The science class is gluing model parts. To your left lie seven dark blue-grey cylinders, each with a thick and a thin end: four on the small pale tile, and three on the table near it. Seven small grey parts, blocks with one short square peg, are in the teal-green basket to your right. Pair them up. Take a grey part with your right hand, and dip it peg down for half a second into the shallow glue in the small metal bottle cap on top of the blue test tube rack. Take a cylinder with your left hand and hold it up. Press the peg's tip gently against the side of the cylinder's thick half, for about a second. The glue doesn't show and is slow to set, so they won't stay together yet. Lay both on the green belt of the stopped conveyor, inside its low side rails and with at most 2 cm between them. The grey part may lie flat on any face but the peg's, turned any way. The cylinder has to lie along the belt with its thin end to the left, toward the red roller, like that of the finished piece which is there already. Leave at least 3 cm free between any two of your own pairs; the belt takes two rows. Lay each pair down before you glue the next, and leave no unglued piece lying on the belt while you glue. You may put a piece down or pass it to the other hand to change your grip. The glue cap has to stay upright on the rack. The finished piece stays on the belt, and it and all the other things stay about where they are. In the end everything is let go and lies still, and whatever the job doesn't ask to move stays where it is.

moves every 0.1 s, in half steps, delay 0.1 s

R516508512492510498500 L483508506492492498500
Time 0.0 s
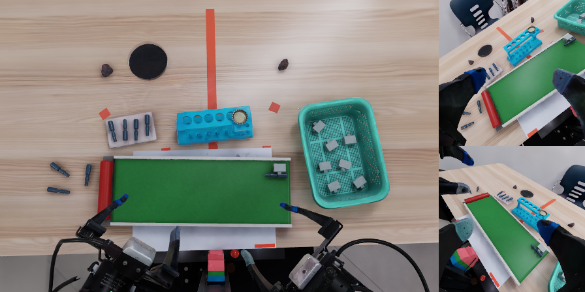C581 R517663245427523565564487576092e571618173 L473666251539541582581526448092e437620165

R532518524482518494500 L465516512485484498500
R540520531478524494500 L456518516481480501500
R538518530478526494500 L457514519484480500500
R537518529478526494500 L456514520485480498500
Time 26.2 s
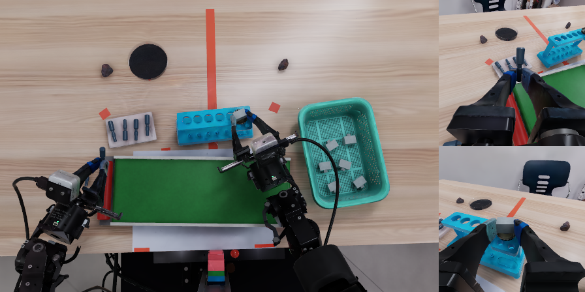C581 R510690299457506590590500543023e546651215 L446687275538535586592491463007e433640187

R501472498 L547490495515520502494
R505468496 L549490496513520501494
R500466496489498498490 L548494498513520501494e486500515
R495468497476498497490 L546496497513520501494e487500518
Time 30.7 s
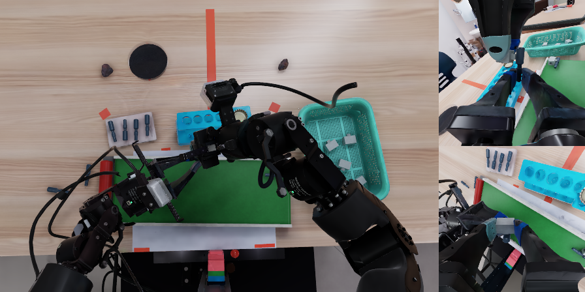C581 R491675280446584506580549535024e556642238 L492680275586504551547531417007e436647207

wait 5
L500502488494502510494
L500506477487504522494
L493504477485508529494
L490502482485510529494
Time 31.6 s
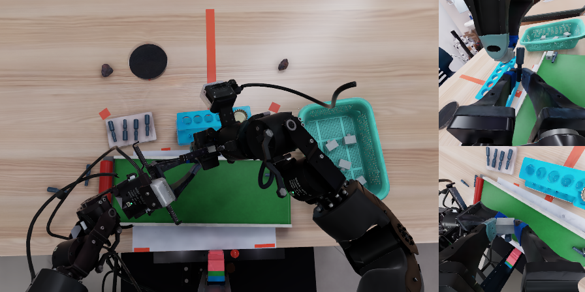C581 R491675279446584505580549535024e556642238 L492682273586516549543530415007e434645205

L491498492484510530494
Re511492509 L497498494484510530494
R498496511e507488516 L499496495485510529494e470480519
R497494521 L497496498484510530494e467478529
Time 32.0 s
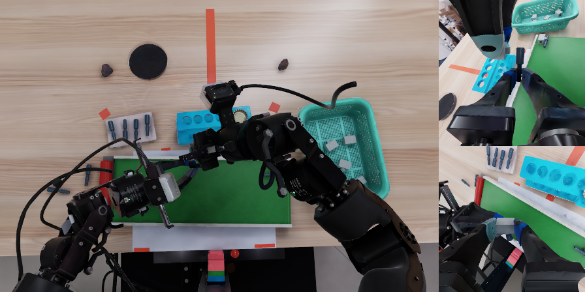C581 R491676279446584504580549535024e557641239 L490683272582539541532527409007e430643205

R521506503497508501490 L498498499486512531494
R544516477493514500490 L504496498489512526494
R547520472491512499490 L502498497493508519494
R543520467493508491490 L504496498493508517494e484486530
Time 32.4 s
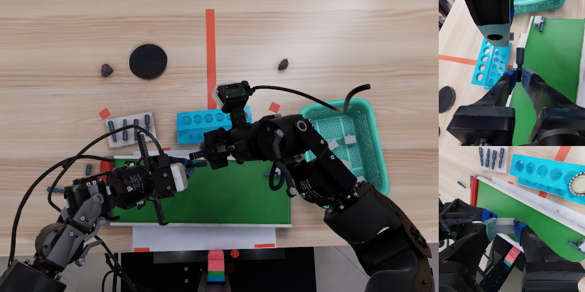C581 R497677278448585506582549529024e560641237 L488683272574559532523523405007e426640210

R547520460496506484490 L502498497490508522494e482482538
R547522460497504482490 L495498501493508524494
R544524456497502482490 L500496500492508521494
R548524454496502479490 L499500497490508522494
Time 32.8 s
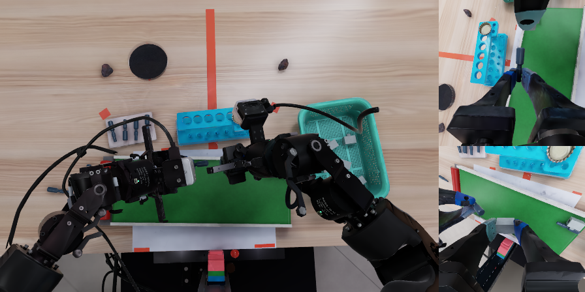C581 R506681272457590506588541524024e567640232 L488683272566571524516518403007e425639216

R544524456495502481490 L503498499492508518494e493486540
R543524458498502480490 L503498499497506510494e486480531
R548526454497502477490
R543524455497502482490
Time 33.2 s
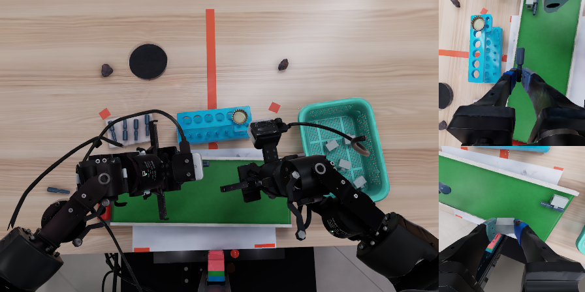C581 R515685264471595506594528521024e572638227 L488683272560578518512514402007e424637221

R541524457497502482490
R540524459497502482490 Le485480517
R537524461497500482490 Le482474519
R526516471498500487490 L497500501
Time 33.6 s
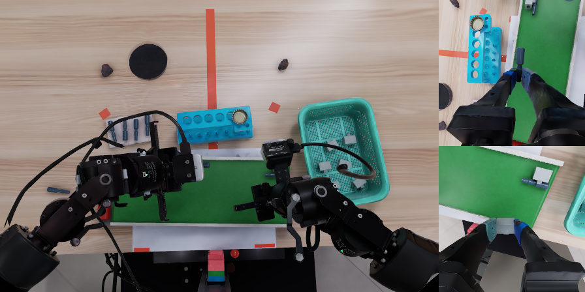C581 R524690257484599504597515520024e576636223 L488683272560578518511514402007e423635223

R520516477499500490490e500506477
R517516482499502490490e495510476
R513516482497502494490 Le486476520
R506512485498500496490 Le485474521
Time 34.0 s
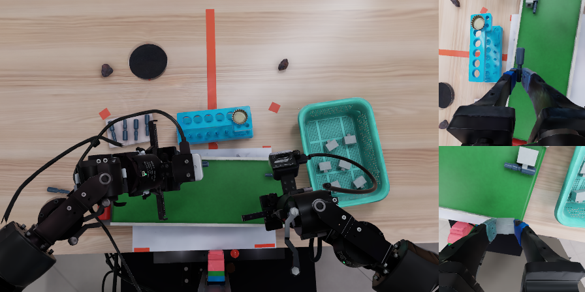C581 R529693253492600505598507519024e577636220 L488683272560578518511514402007e422634224

R509512489499502495490 L494500503
R509512489500502493490 L498498503
R510514487497500494490e491510483
R510512487497500494490e491512481
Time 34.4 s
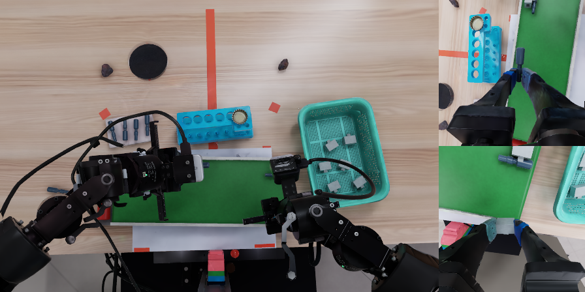C581 R531695251497600505598502518024e576637218 L488683272560578518510515402007e420631226

R503508490 Le490480517
R499504495 Le491482516
R498504496 L496502502
R497502498
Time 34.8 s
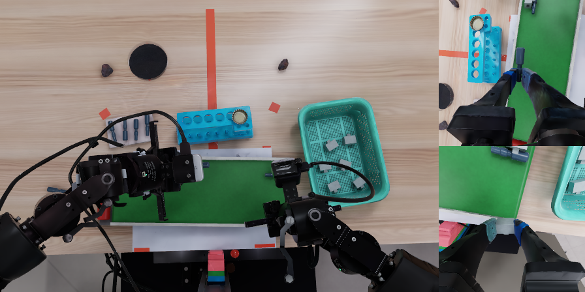C581 R532696250499600504598500518024e575638216 L488683272560578518510514402007e419629228

R497502498
R497502498
hold
hold
hold
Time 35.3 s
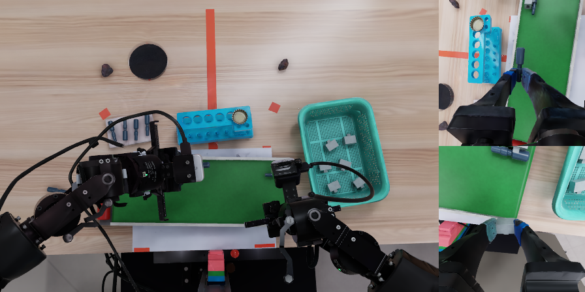C581 R532696250499600504598500518024e575638216 L489683272560578518510515402007e419629228

hold
R498514499502500501490
R498528499504500500490
R500532496
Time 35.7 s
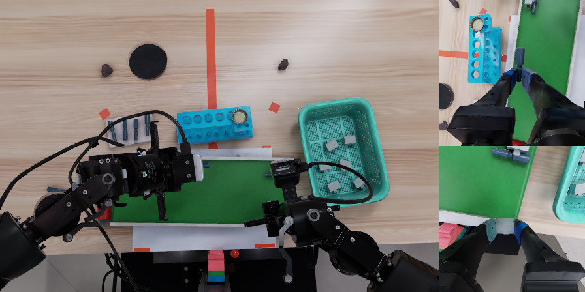C581 R532698250499600505598500518024e575638215 L488683272560578518510515402007e419629228

R500528496e479516476
R499524497e477518475
R499520497
R503516499
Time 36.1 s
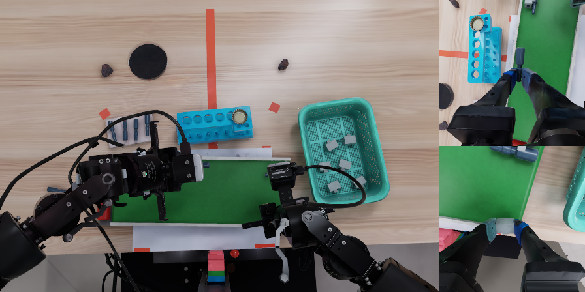C581 R531703250499600505598500518024e571641212 L488683272560578518510515402007e419629228

R502512501 Le496492507
R502510501e486508485 Le496490507
R502506501e483510481
R501504498
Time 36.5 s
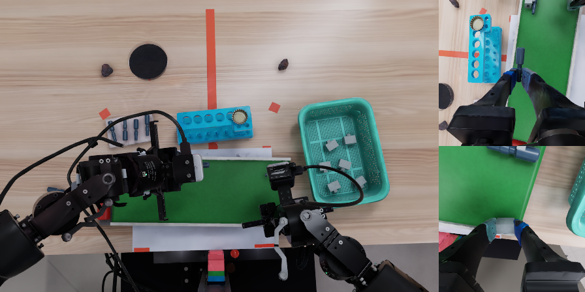C581 R531705250499600505598500518024e570642210 L488683272560578518510515402007e419628229

R501504498
R503504499500500500514
R501504498500500500514
R502500497498500499510e489506487
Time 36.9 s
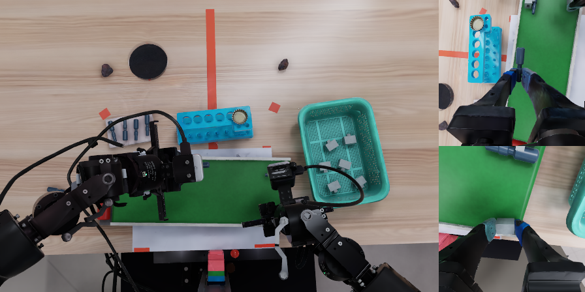C581 R531706250499600505598500518030e569643209 L488683272560578518510514402007e419628229

Re488506486
R498482499
R500468500
R510448515512508500500
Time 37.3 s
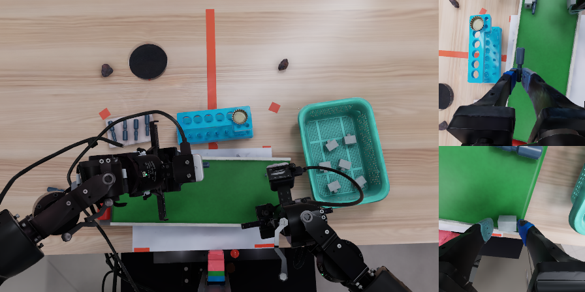C581 R530704249498600504598501518036e568643207 L488683272560578518510514402007e419628229

R521436527523516500500
R529446538530522501505e504492461
R532460540528524503505e490498454
R533476538527526505500
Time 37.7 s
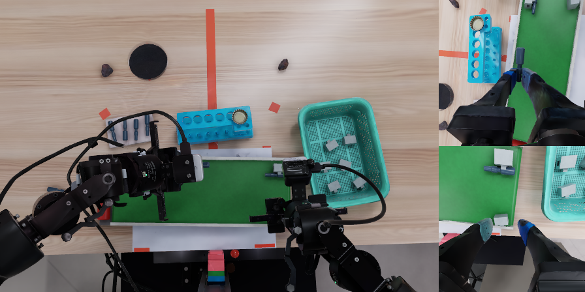C581 R535694255499598519600500506039e570641204 L488683272560578518510514402007e419628229

R530484536529524506500
R528490531525526508500
R528492531523528509500e452512451
R532494533522530510500e438518456 L522500490497502505494
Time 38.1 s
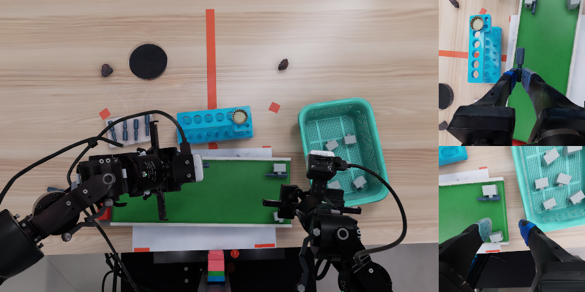C581 R540691262499592538599506490040e568641196 L488683272560578518510514402007e419628229

R534500529518532513500 L542500480494502510494
R538504530511534513500 L565500473494506510494
R536504530505534515500 L567504472495508509494
R535504532498534515500e451526520 L567508472494506510494
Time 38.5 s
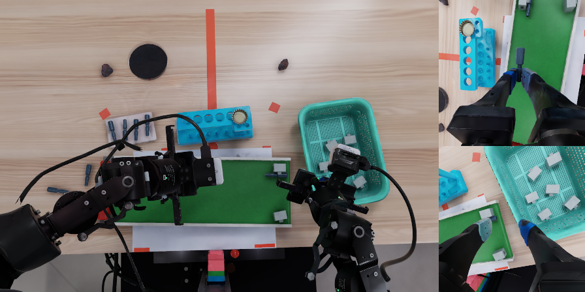C581 R545690269499587549594518470040e559644192 L495684269554583515509511401007e424631232

R535504535494534515500e450528533 L566510471494506510494e558544511
R534506534486532515500 L565512473494506510494e564544505
R535508532481532512500 L560518473491504511494
R535510532478530510500 L559520474493502512494
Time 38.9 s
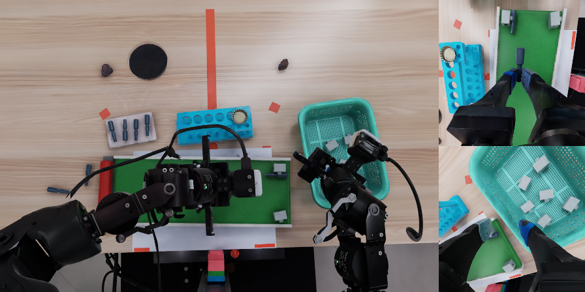C581 R550691275499590543582525449040e552648200 L508687264548588509504508400007e435638236

R533514531476528509500e474514575 L558520472493504512494
R537516531474526505500e471510581 L558522472493504512494e574530493
R527518530472526509500 L557524473493504512494e577530487
R524520523471524506500 L551530472491502511494
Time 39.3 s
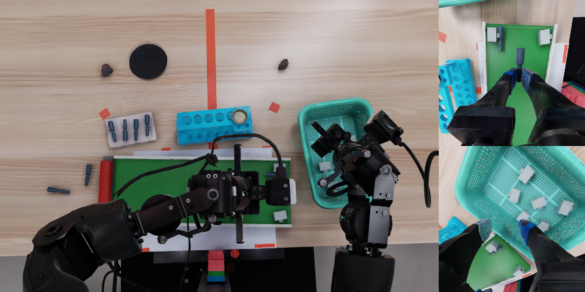C581 R556694282500596527569520431040e550650214 L519691259540592504502504400007e448643237

R522522518475520504500 L539530481494502510494
R519518511480516502500e477492554 L526528483495502509494
R513522505478514501500e471492550 L513516489497502505494
R500524504480514507500 L506506494
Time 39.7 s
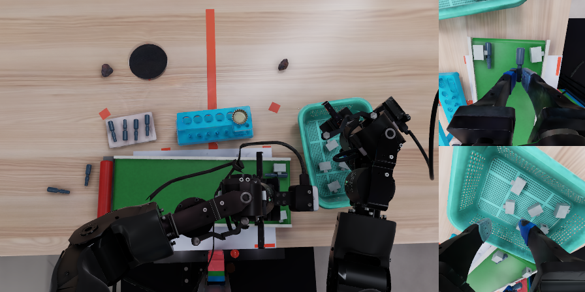C581 R561698286502599512559508420040e549649227 L526695256534594501500501400007e458645236

R500524500481512505500 L502502497e508508486
R504520498485512503500 L505500496e508508486
R500518496492506502500e476494521 L504500493
R500518496e470498512 L502500497
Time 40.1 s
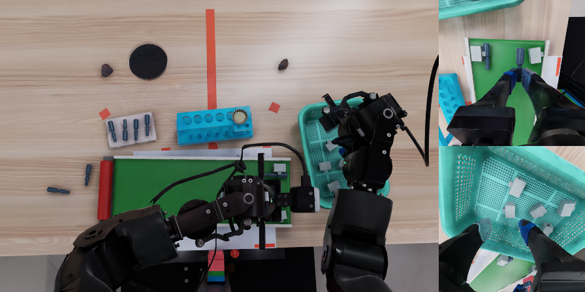C581 R561701287501600502553501415040e547646234 L526696256533594500500501400007e459646235

R492518493
R494518494
R497514494
R494508494
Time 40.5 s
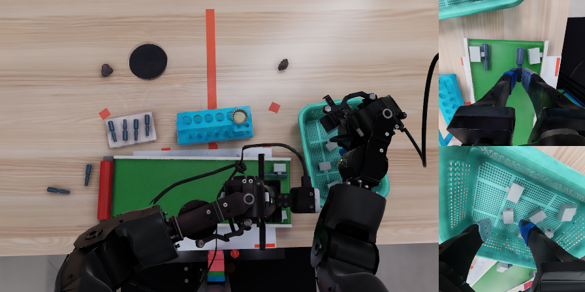C581 R562704287501600501552501415040e544646235 L526696255534594500500500400007e459646235

R494504494
R496504495
R496504495e486500504
R494504494e486500504
R493502496
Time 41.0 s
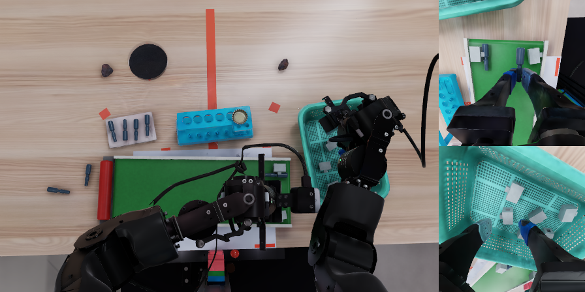C581 R561705287500600501552501415040e543646236 L526696255534594500500500400007e459646235

hold
hold
hold
R498506499 L495506497
R495510497498498499500 L490514494499498502494
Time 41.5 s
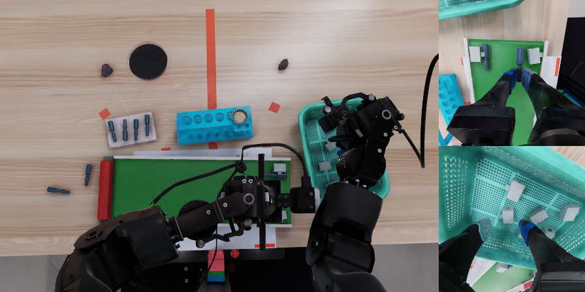C581 R561705287500600501552501415040e543646236 L526696255534594500500500400007e459646235

R496516495 L490518494
R497518498 L490520497
R500518500 L494526499
R499516502 L493530496
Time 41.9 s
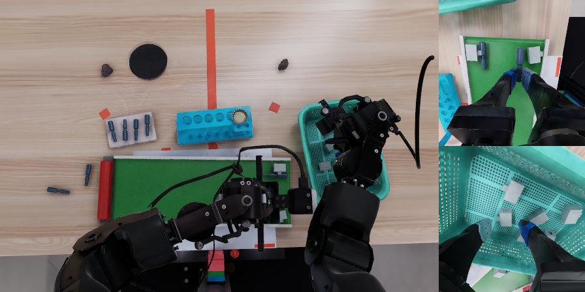C581 R561708286501600500553499415040e542646236 L526699255534594500501500400007e459647234

R500514500502500501493 L495528497
R498512499500500500493e489496507 L498524496e507506488
R498510499500500500489e488496509 L499518497e507506488
R495508501501500503492 L500514496
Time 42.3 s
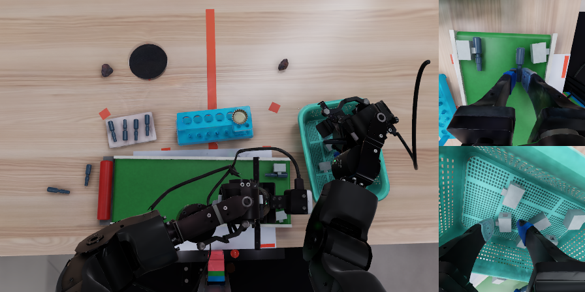C581 R561710286501600500553500415033e541645237 L525703255532595500500500400007e459647233

R499506502499500502476 L499510502
R502504501500500500480 L498508499
R502502501500500500487 L500506500
R501500498500500500488 L500504500
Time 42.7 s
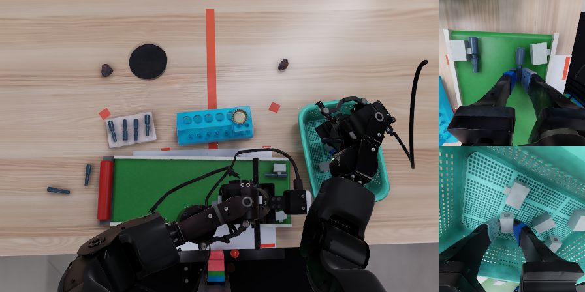C581 R560711286500600500553500415021e541645238 L525705255533595500501500400007e460648232

R501484498500500500488 L500502500500500500514
R503468499 L500500500500500500513
R494450490511492497490 L500500500500500500509
R483440478520484498490 L500498500
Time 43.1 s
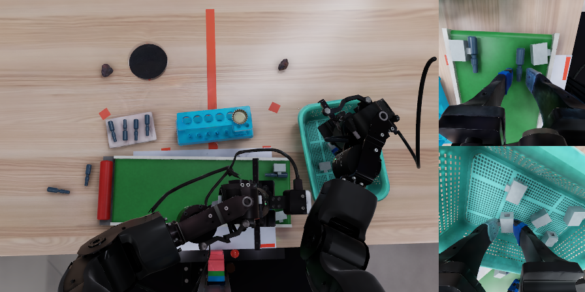C581 R560707286499600502554502416021e540646236 L525705254533595500501500400018e460648232

R483444467523478497490 L500482500
R493446468526478495490 L500468500
R499452467526480495490 L484456511501486498500
R499456462524480495490 L463454523503472499500
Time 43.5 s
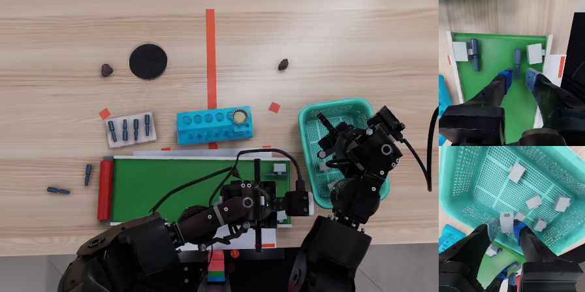C581 R557696280500598518566513426021e537650222 L525702254532595500502500400018e459648232

R505460459523478493490e527504418 L448466530504464498506
R512464456521478492490e540500412 L445476526501464494506
R525472450519476488490 L437486528502462497500
R527474453519476488490 L435490531501460498500
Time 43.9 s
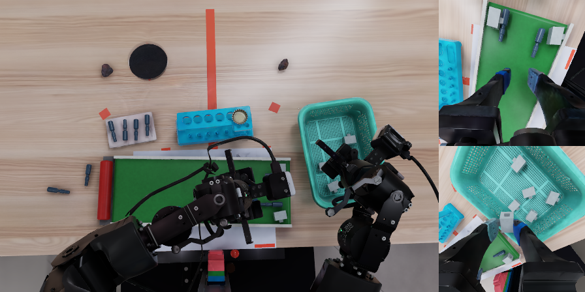C581 R557689273498594533577522440021e540651206 L514696260532594510526501403023e451648229

R536480451517478487490e543476416 L436492530501462498500
R539484453515476486490e551468417 L435494531501462498500
R546496450510474483490 L436496530502462497500
R544500454509474484490 L438498531502460497500
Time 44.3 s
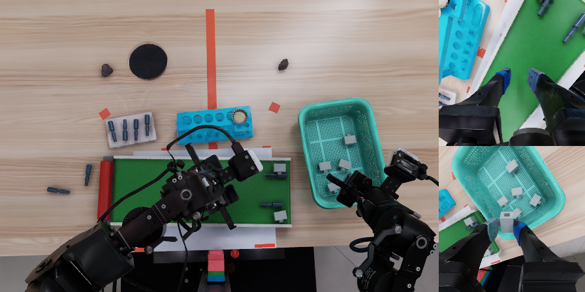C581 R563685264498590544588522458021e547647191 L501695267529594520551502414023e443647225

R546506457503474483490 L436500530501460498500
R547510460501474482490 L436500530502462497500
R549516464496474484490 L435500531504462498500
R550522462490474485490e545472482 L433502530503460499500
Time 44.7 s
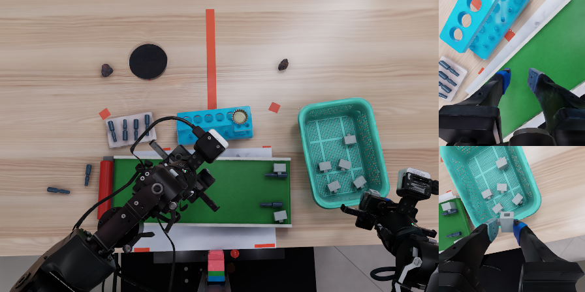C581 R571686257499588547596514477021e552641183 L489695274524593529572503431023e438646221

R551526472488474486490e551476495 L436504530501460498500
R551530472483474485490 L433506530501460498500
R548532477481476489490 L432508529501460498500
R549534480480476491490 L432508529501460498500
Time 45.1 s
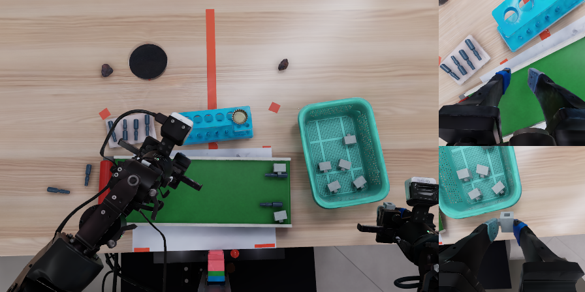C581 R580691251499592540600503494021e561637182 L477695280517592536588502453023e436646219

R546538485478476490490 L432510529501460498500
R545540494478478490490 L431510531501460498500
R541542501478478494490 L430512528501460498500
R540540503478478494490e551486551 L433512528501462498500
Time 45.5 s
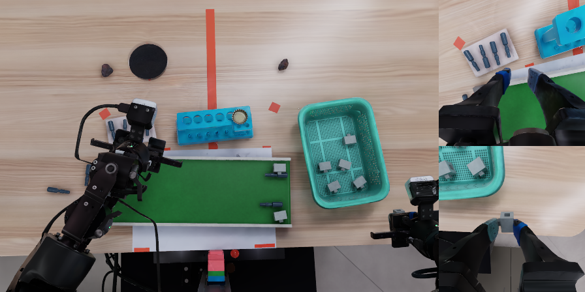C581 R589699249499597525599498511021e569635187 L464697287508591541598501479023e435646218

R528524503487488495490e541482533 L459508518500476500500
R522522502486490496490 L468510516500480500500
R520526505487490499490 L469508521501478498500
R523524509488488497490 L462510522501476498500
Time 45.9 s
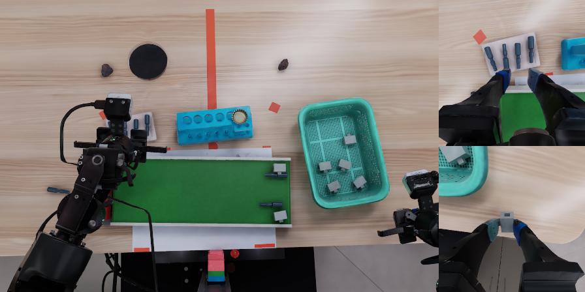C581 R593705249499599514598498522021e576634195 L455699290501591541600501496023e436646218

R520516505490492497490e523488532 L474506517501482498500
R515514506492492498490e523486532 L489506507501492498500
R518514506490492497490 L497506505
R512514507492494498490 L499508502
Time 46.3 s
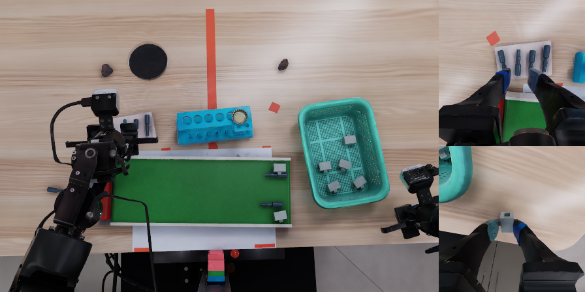C581 R596709250499600507596499529021e579633201 L451701292497591542600501506023e437646220

R512512507494494499490 L499508502
R510512506494494499490e512492528 L501508503
R510512506494496499490e513490529 L501508503
R516508505494496499490 L501506503
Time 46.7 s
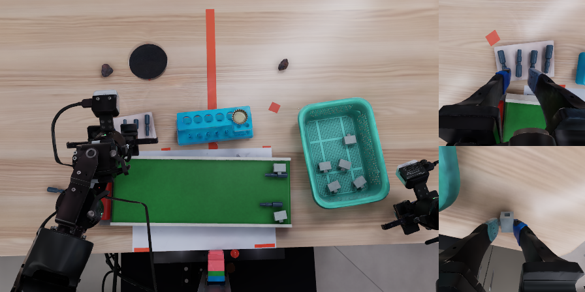C581 R597711251499600502594501534021e580633207 L450703292497591542600501506023e438646220

R511504504
R506502501
R504500498 L502498504
R504500498 L502498504
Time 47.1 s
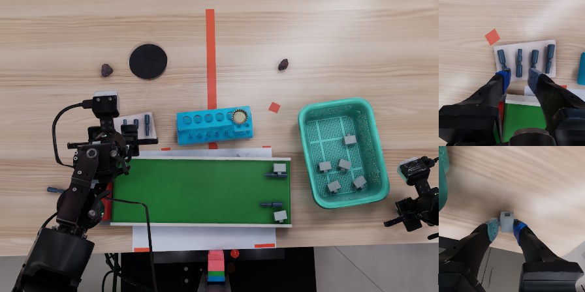C581 R598712252498600501594501534021e581633210 L450704292497591542600501506023e438646220

hold
hold
R502502497
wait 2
R503500499499500497521 L503506499485500498500
